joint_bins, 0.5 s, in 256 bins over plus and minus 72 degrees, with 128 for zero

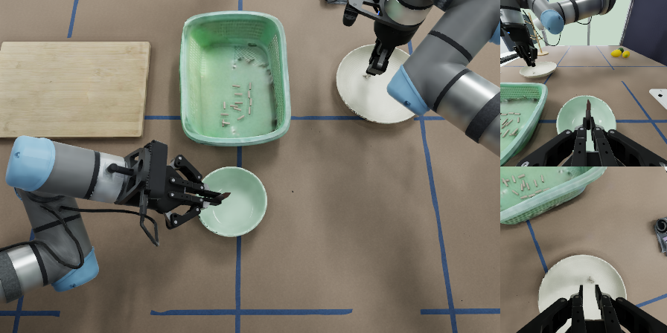R joints 53 -46 60 -71 123 -22, 690 -292 63, 2 1 -100, 94 -35 2, 26. L joints -30 -123 -68 -181 -118 -5, 393 39 79, -2 -82 -58, -100 2 0, 11. Camera 189 -18 796, 35 -1 -94, -1 -100 1

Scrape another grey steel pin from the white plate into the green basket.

128 128 127 129 128 128 77 128 128 128 128 128 128 1
